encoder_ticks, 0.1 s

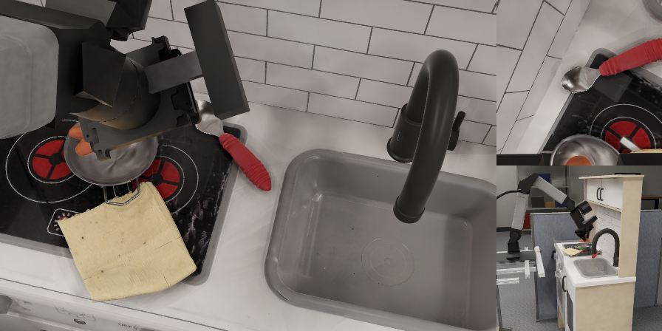R joints -4 104 69 -25 1 58, 424 4 131, 50 -5 -86, -78 -47 -42, 14. Camera 98 -205 632, 52 12 -85, 23 -97 0
1999,3231,2832,1768,2054,2713,14

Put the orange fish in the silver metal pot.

2003,3269,2814,1806,2064,2725,0
